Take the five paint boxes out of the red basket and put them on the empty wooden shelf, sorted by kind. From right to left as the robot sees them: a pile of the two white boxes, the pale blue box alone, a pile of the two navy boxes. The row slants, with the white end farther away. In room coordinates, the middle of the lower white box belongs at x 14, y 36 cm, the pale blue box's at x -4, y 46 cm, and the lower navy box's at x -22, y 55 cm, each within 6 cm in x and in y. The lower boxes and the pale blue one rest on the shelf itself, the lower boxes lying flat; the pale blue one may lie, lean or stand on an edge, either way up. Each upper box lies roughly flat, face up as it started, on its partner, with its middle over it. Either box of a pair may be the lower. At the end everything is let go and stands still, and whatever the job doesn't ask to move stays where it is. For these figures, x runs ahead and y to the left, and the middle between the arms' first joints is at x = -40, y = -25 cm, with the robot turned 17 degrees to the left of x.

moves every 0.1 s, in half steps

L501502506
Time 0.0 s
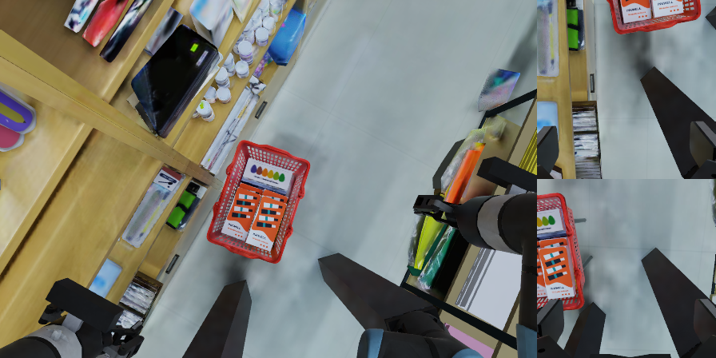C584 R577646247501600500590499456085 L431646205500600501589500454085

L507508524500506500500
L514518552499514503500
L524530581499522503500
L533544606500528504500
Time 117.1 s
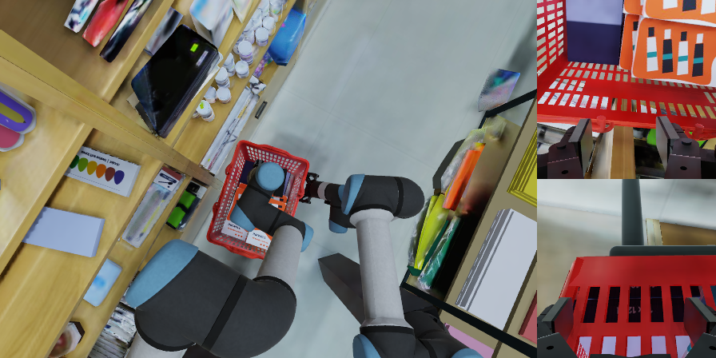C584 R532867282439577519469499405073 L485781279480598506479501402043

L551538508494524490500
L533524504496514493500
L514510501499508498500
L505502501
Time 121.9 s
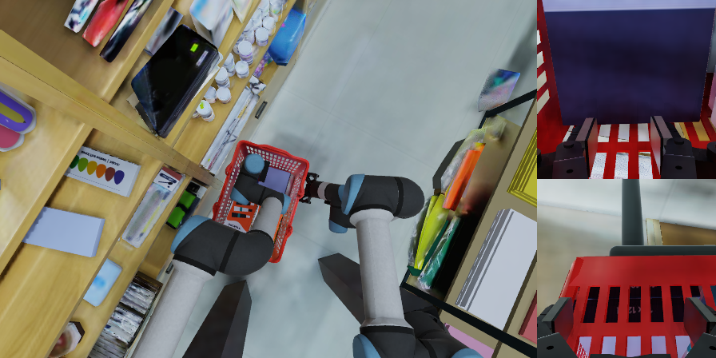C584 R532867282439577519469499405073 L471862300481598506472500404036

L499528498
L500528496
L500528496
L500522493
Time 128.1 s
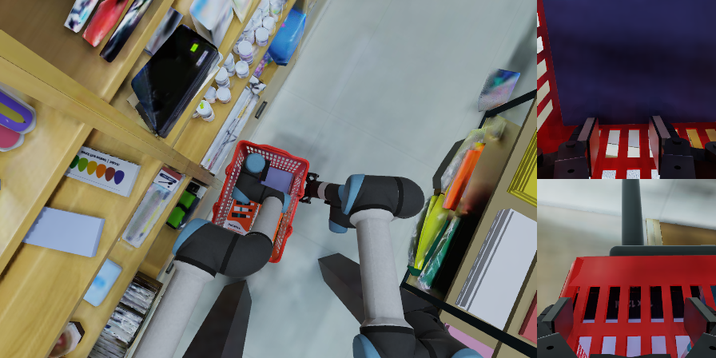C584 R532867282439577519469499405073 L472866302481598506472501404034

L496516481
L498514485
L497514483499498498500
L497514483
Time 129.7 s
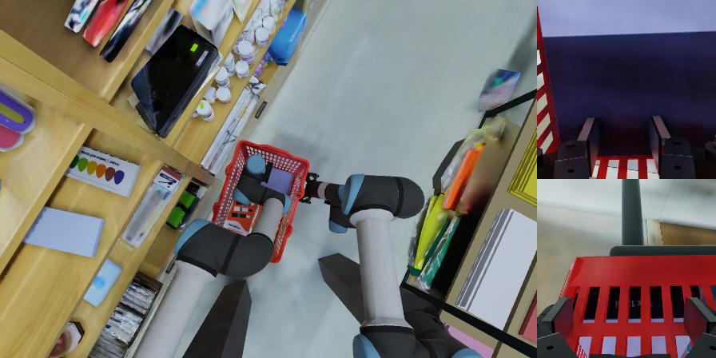C584 R532867282439577519469499405073 L477867300488599505470501405034

L508512486495502496500
L508512486
L505502493498500497500
L503494501
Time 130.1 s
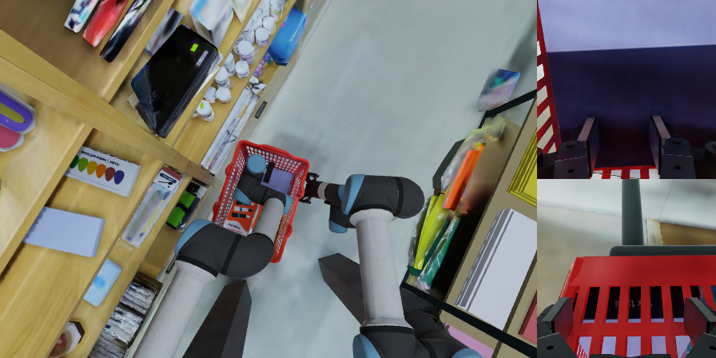C584 R532867282439577519469499405073 L479867300490599504469501405034

L492490502501498502500
L482490501501498506500
L474488499502498508500
L474486499500500507500
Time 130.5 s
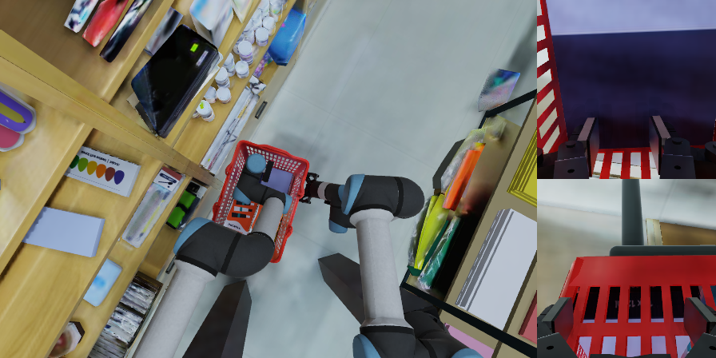C584 R532867282439577519469499405073 L477864301487599505470501405034

L474484499500498507500
L475484501500498507500
L475486501502498508500
L475486501502498508500
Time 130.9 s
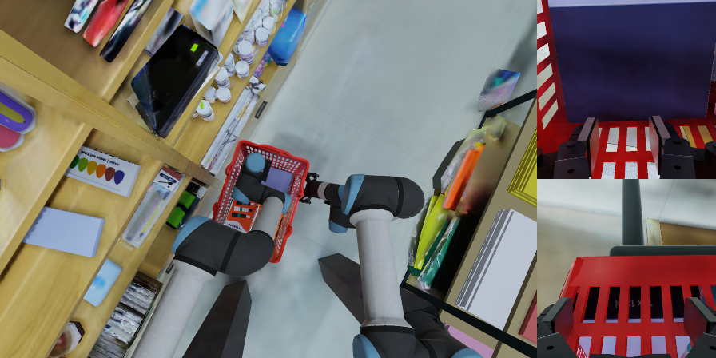C584 R532867282439577519469499405073 L473861301482598506471501404034

L482492497
L489496497
L495502496
L496502498
L496502498
L496502498
L498502497
hold
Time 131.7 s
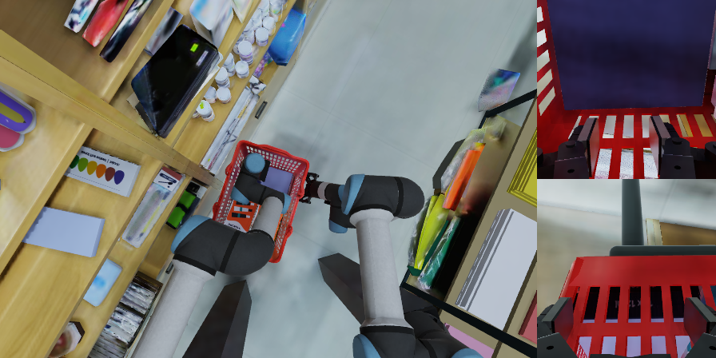C584 R532867282439577519469499405073 L471860301481598506471501404034

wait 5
L499510498
L498518497
L498526497
L497526495500498500500
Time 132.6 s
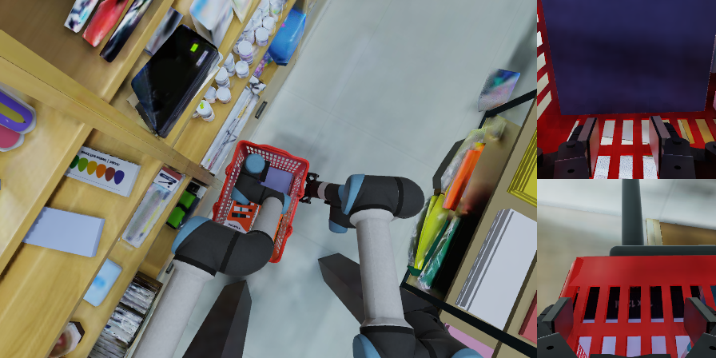C584 R532867282439577519469499405073 L471863301481598507471501404034

L498528497
L500530496
L500524493
L499516491497500499500
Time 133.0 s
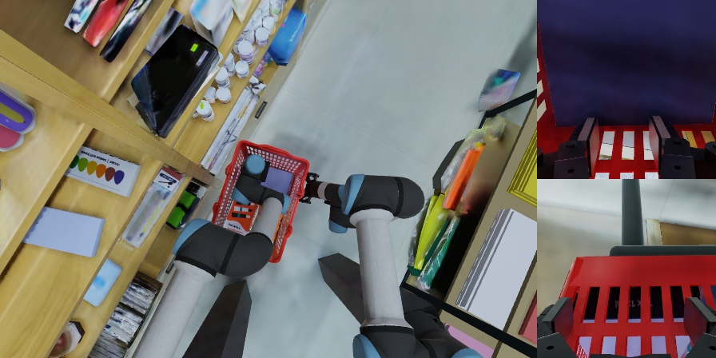C584 R532867282439577519469499405073 L471867301481598506472501404034

L498510489
L499510491
L500510488
L500512488
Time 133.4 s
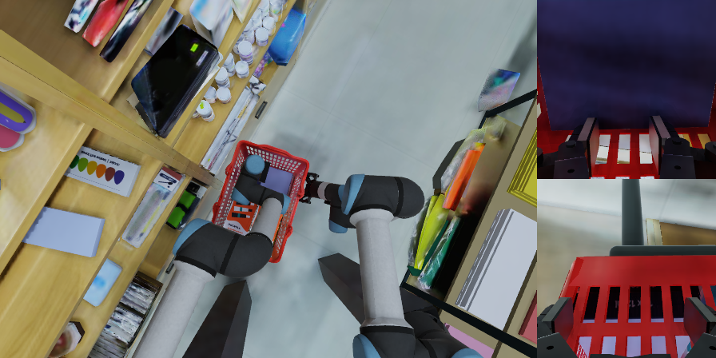C584 R532867282439577519469499405073 L472867300481598506472500404034

L500512488499500498500
L500512488
L505510488498500497500
L509510488
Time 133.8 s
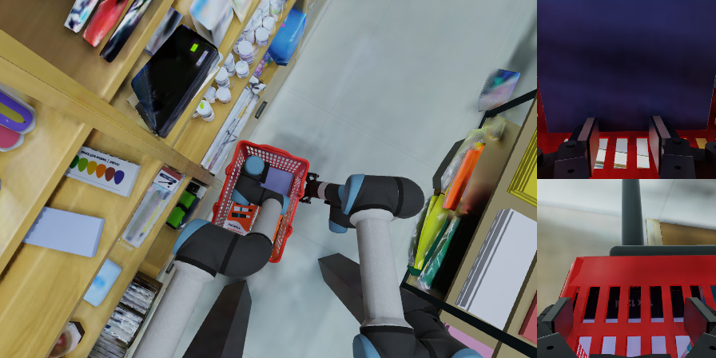C584 R532867282439577519469499405073 L472868299482598506473501404034

L512508489497502495500
L515508489
L516508491497504495500
L516508491
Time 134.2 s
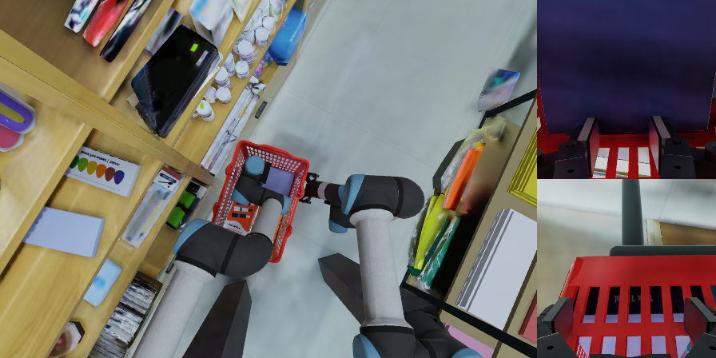C584 R532867282439577519469499405073 L474868299485599505472501404034

L516508491497504495500
L516510491
L516510491497502495500
L516510491
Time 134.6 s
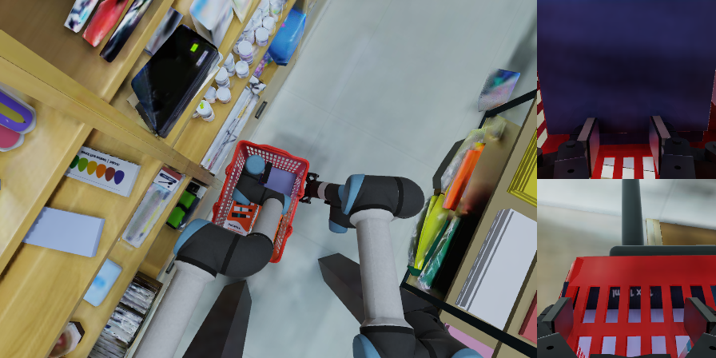C584 R532867282439577519469499405073 L476868299487599505471501404034

L515510489497502495500
L516510488497502495500
L511506491
L508500498
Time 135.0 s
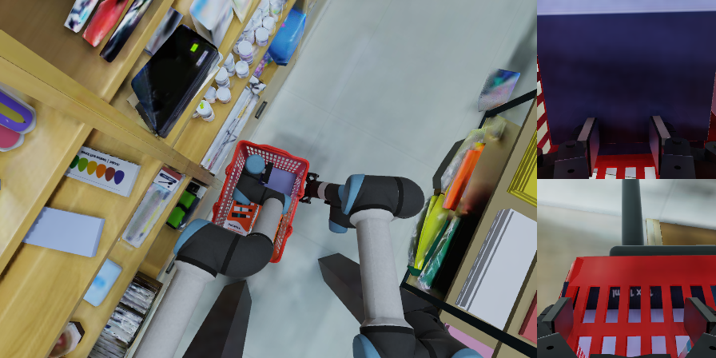C584 R532867282439577519469499405073 L478868299490599504470500405034

L505496501502502499500
L506494506
L499488505503500501500
L490484506501500506500
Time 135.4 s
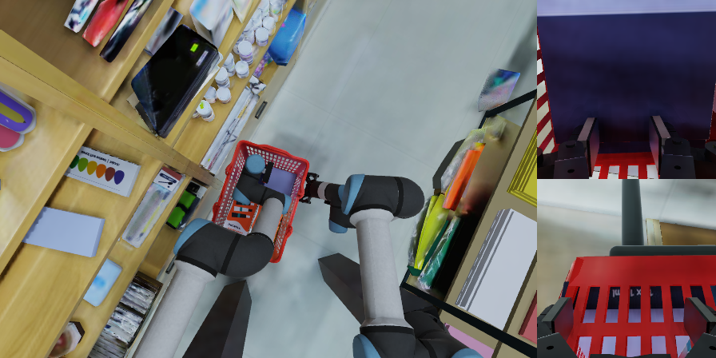C584 R532867282439577519469499405073 L478866299489599504470501405034

L482482506502500508500
L479482507502500508500
L481482507501500506500
L481480507502498508500
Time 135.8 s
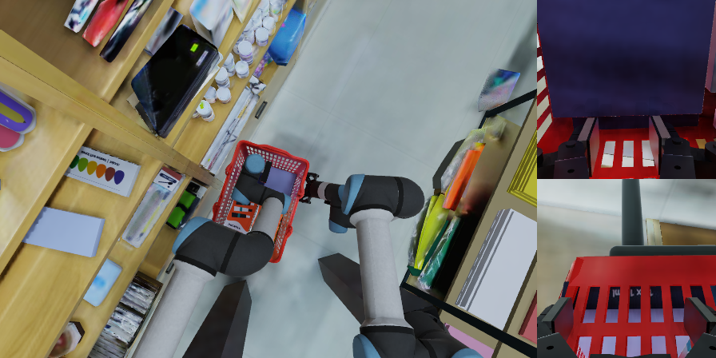C584 R532867282439577519469499405073 L474864300485599505470500404034

L481480507502498508500
L478480506502498508500
L487486505
L494492506
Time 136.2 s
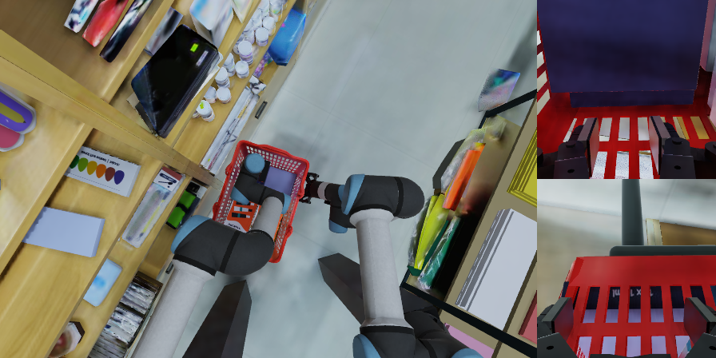C584 R532867282439577519469499405073 L471861300481598506471500404034

L500498504
L500498504
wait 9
L502510499
L502520499
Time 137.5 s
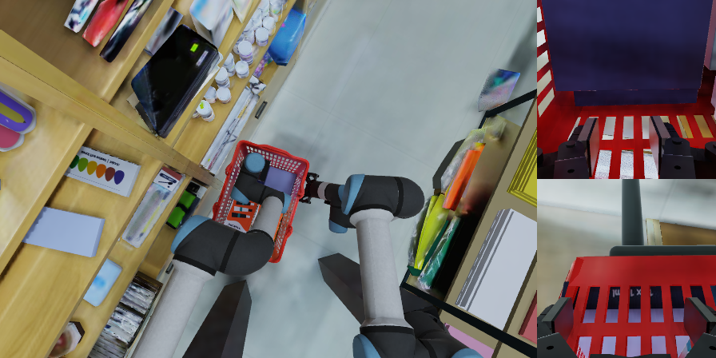C584 R532867282439577519469499405073 L472861301481598506471500404034

L501530497
L501534495
L500534493
L499532491
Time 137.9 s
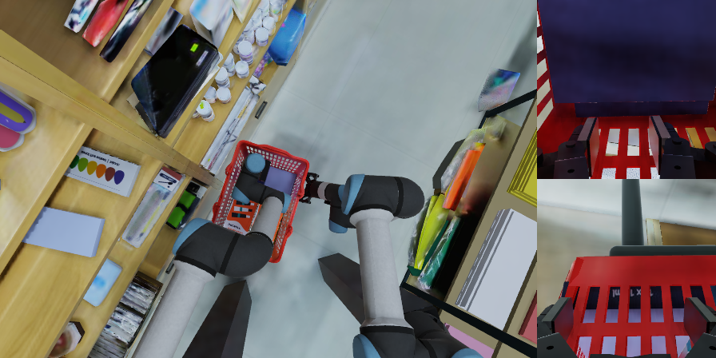C584 R532867282439577519469499405073 L472866302481598506471501404034

L499530491
L499530491
L499530491
L498532489
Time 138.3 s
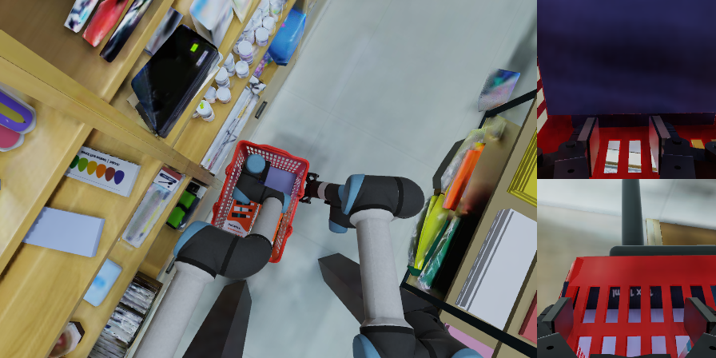C584 R532867282439577519469499405073 L472870302481598507471501404034

L501524490497504495500
L503516489494508490500
L506508490494508490500
L507506492495504496500
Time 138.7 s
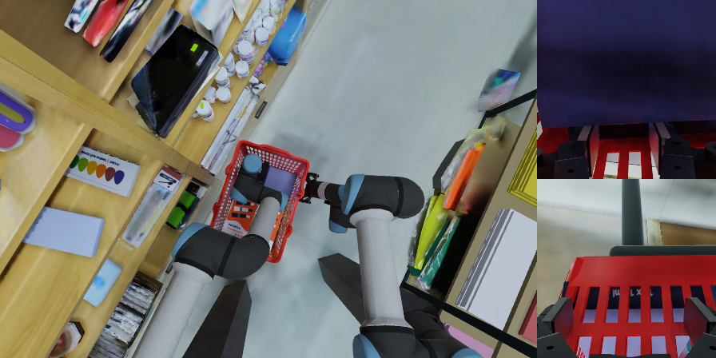C584 R532867282439577519469499405073 L472872301486599505468500405034

L507502492
L505500493
L504498491500502500500
L508496493
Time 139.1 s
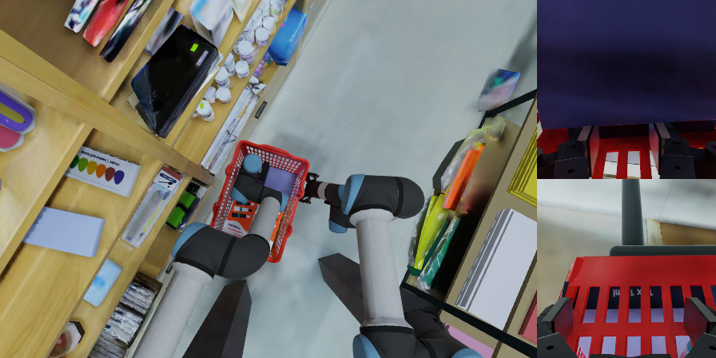C584 R532867282439577519469499405073 L472871301486599505468500405034

L510486494503504498505
L511476496506506494505
L512470497509508492506
L513468499511510491500
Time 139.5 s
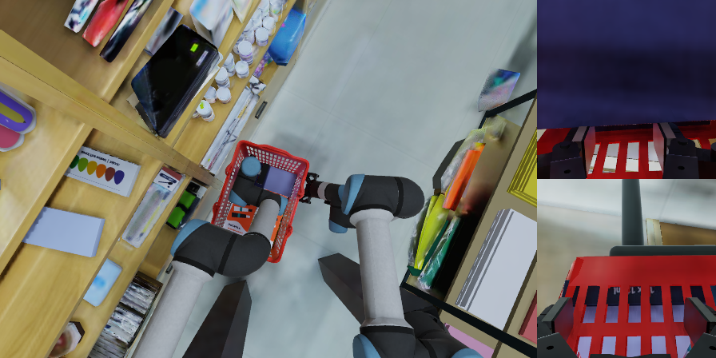C584 R532867282439577519469499405073 L473867301488599510465505407040

L512468500517510490500
L512468500521510488500
L512468500526508485506
L514466501526508485506
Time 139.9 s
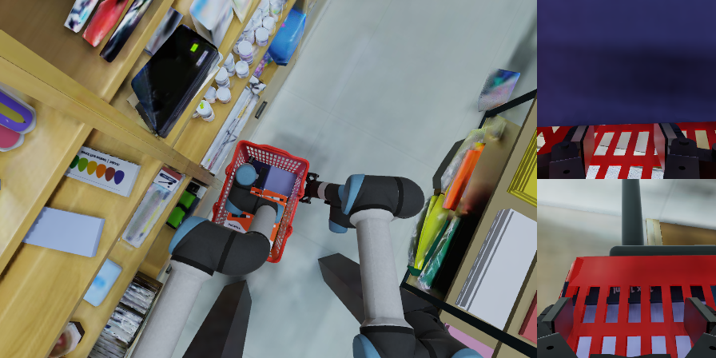C584 R532867282439577519469499405073 L474862301496597524461521410043

L517466497529508483509
L520466498533508481500
L520468498526504481500
L519472496515502482500
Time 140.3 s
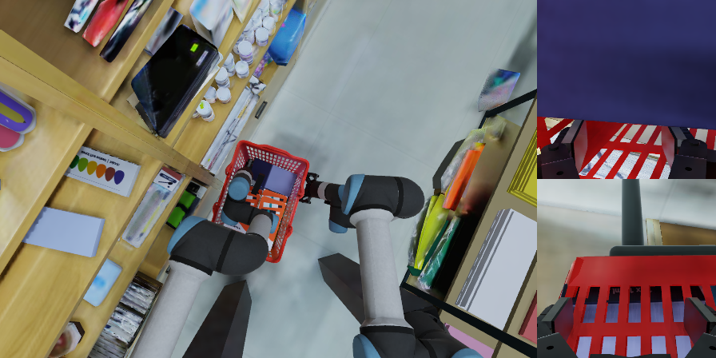C584 R532867282439577519469499405073 L475855302507591541461541417049

L518474492503496482500
L518470492501494478500
L520468495499492478500
L521466497497496479500
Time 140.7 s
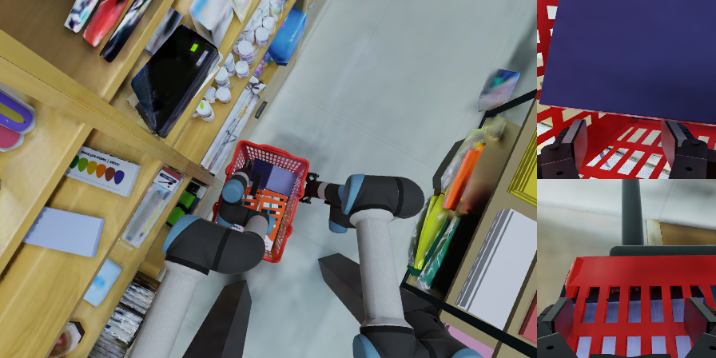C584 R532867282439577519469499405073 L476851301515589543470545416049

L524466498494498482500
L526466497494500482500
L526468497496502481507
L524470498498502480507
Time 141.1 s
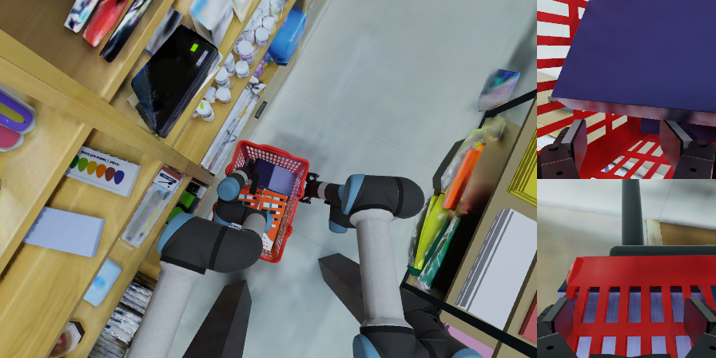C584 R532867282439577519469499405073 L479845301525588541475546415053

L523472500498502480513
L523472500496502481507
L527476503498510485513
L528480505501514490507
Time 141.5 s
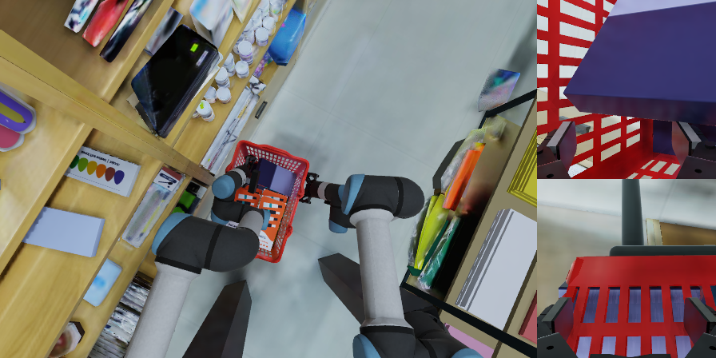C584 R532867282439577519469499405073 L483840301535585539477548415066

L531484505504522495512
L532486503506524499506
L533486502507530500509
L534488499508532502500
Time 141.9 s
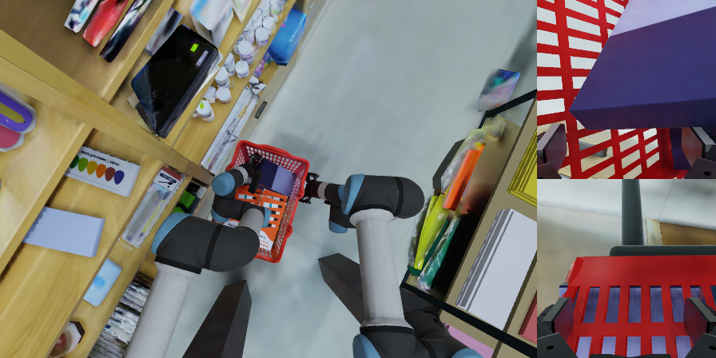C584 R532867282439577519469499405073 L488838302541584536465551422077

L533492497506538506505
L534494494505542509500
L534494494505544509500
L533494493504544507500
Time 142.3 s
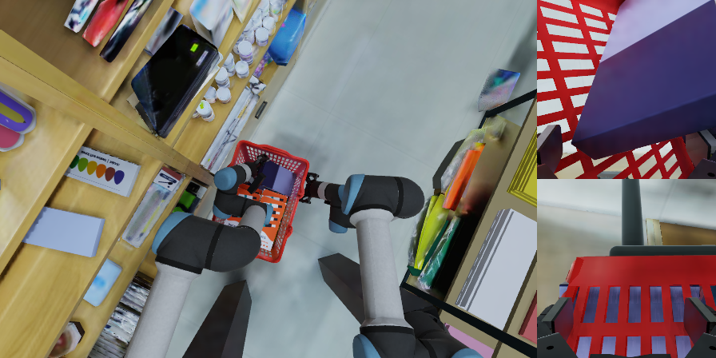C584 R532867282439577519469499405073 L493838301545585528444551435080

L531496489504544507500
L528496489502544508500
L527496487503544505500
L525494488502542503500
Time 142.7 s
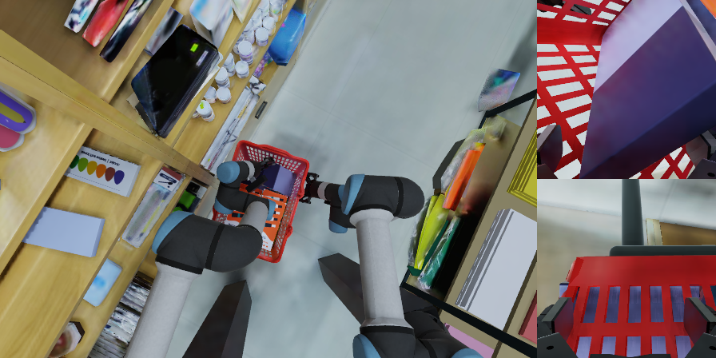C584 R532867282439577519469499405073 L498838298548586516426550454080

L520494491503530501500
L516494491503526501500
L515496489503528501500
L516496488503530501500
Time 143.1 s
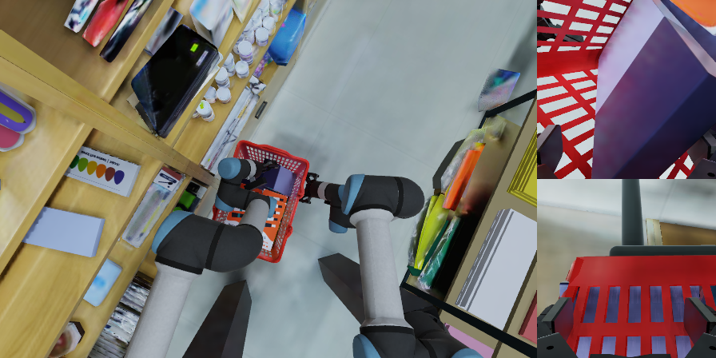C584 R532867282439577519469499405073 L500837296549587509419549469080

L515494489503528501500
L512492489503526501500
L510492490503526501500
L508494491502520499500
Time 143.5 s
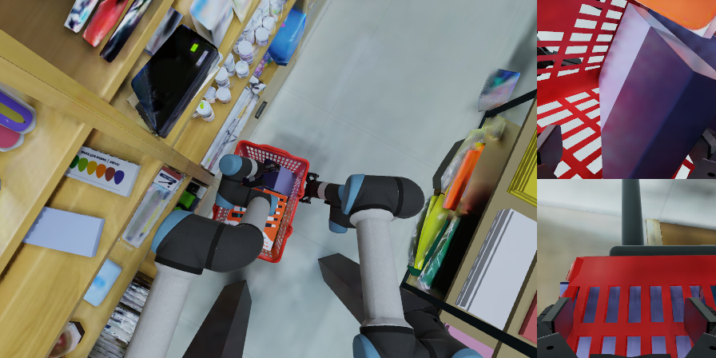C584 R532867282439577519469499405073 L501837294550587502415549484080

L507496492502518499493
L506494490502520499493
L504494491502522499493
L505494493502520499500
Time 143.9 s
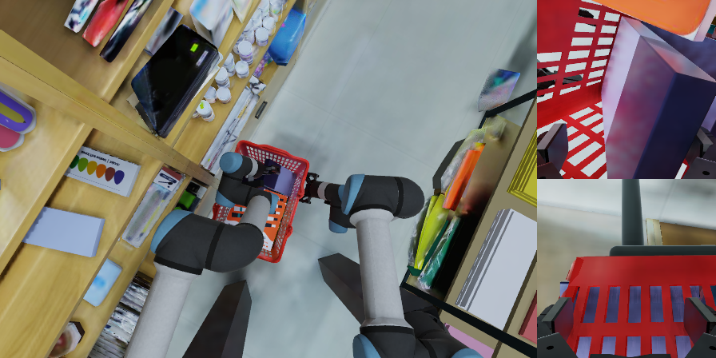C584 R532867282439577519469499405073 L502836292550587497413550495073

L504494495502514499500
L502494496502512499494
L502494496501514497494
L501496495501516497494
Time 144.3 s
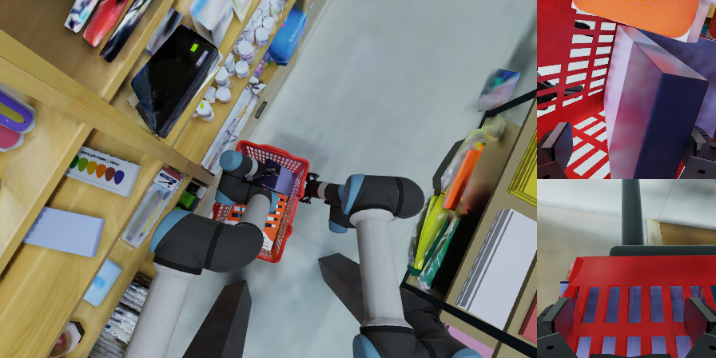C584 R532867282439577519469499405073 L502836291550586494414551503067

L501494495501514497500
L501494495502514499500
L501494495502514499500
L501496497500510500500
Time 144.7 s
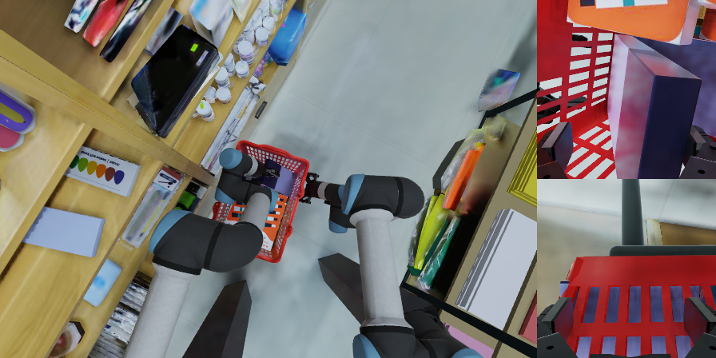C584 R532867282439577519469499405073 L501836290550586490415551511067

L501496497499510498493
L501494497501512497493
L500494496501516497493
L501494497502516499500
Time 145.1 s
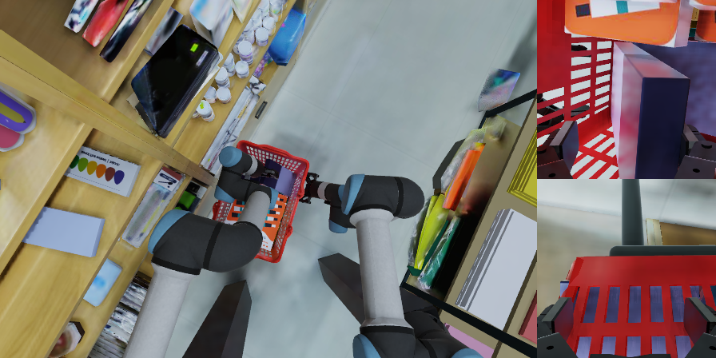C584 R532867282439577519469499405073 L501835289550585486416552518060

L500496496502516499500
L501494497501512497500
L502496499501508497460
L503496501500502500460
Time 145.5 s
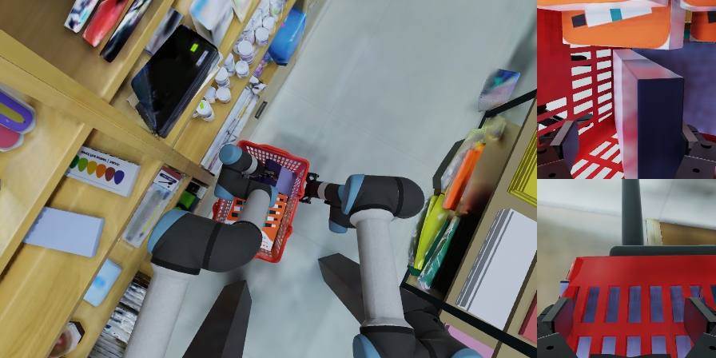C584 R532867282439577519469499405073 L501835289550585483418552524052

L503498501500500500460
L503498501500500500460
L503498501500500500470
L501500497500500500479
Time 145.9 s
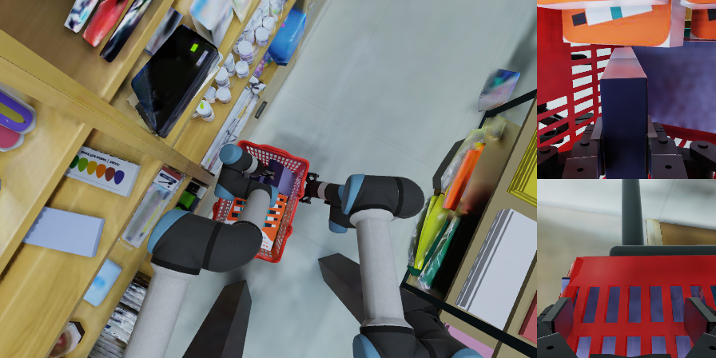C584 R532867282439577519469499405073 L501835289550585483418552524021

L502500499500500500479
L500498500500500500479
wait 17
L501496502
L500484504498498504490
L500466512495494507490
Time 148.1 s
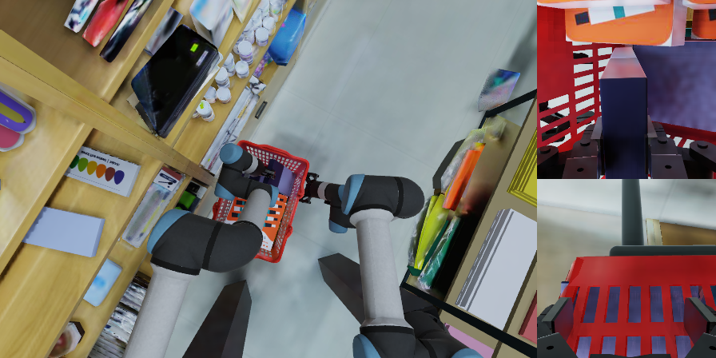C584 R532867282439577519469499405073 L501833290549586483417551523021

L497446518492488514490
L496426521489484518490
L494404522485482522490
L490386519485480527490
